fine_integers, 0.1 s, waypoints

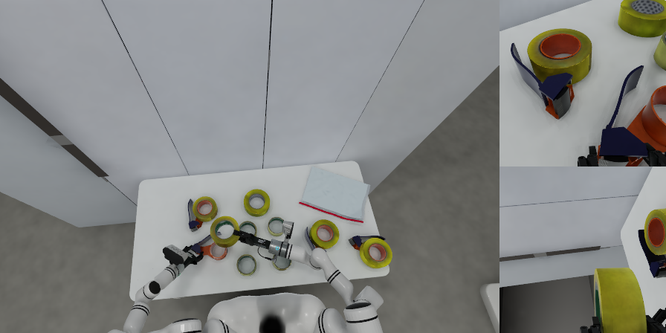R 326 95 237, 38 92 -10, -12 -5 -99, 47. L 315 302 44, 54 -36 -76, -54 -84 1, 51. Camera 59 47 1397, 45 -2 -90, -8 -100 -2
32632,9453,23687,-16221,4015,-2258,4685,31515,30215,4433,26616,-7839,9692,5105

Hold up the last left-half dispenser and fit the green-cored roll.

33406,10453,22741,-15675,4551,-2001,110,31630,29995,7478,26656,-8008,9713,1037
